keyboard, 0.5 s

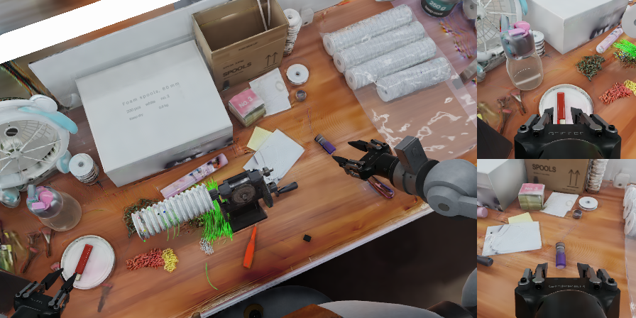R 243 965 376, -46 71 53, 75 0 66, 50. L -356 950 96, 20 71 67, 96 0 -28, 30. Camera 1018, 0 94 35, 100 0 0

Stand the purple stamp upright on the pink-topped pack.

R> a14 f20 w15
